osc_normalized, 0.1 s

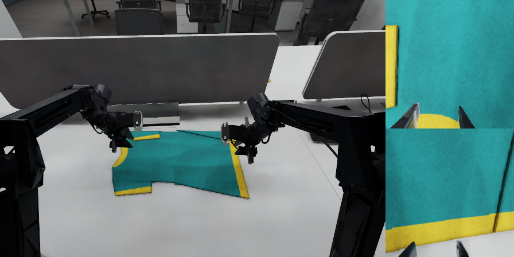R 434 -193 66, 27 32 -91, 96 -12 24, 35. L 474 190 84, 13 -42 -90, -99 -8 -10, 36. Camera -35 -5 621, 72 -4 -69, -6 -100 0

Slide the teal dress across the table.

[-0.089, -0.007, 0.010, 0.032, 0.045, -0.016, 0.18, -0.084, -0.004, 0.011, -0.017, 0.017, -0.003, 0.18]
